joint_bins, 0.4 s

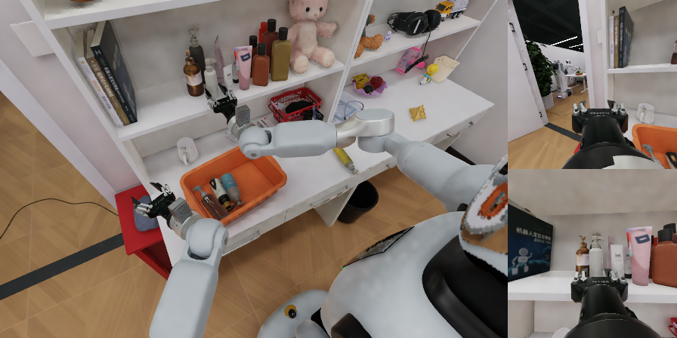R joints 5 74 -60 69 68 15 56, 819 -48 388, 99 -3 14, -3 -100 -1, 52. L joints 50 -41 9 -113 -57 11 -65, 614 322 266, 93 33 -18, 33 -94 -7, 68. Camera 86 246 895, 51 -33 -79, -55 -84 0

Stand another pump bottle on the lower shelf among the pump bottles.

128 124 127 139 127 126 135 146 128 128 128 128 128 128 128 172
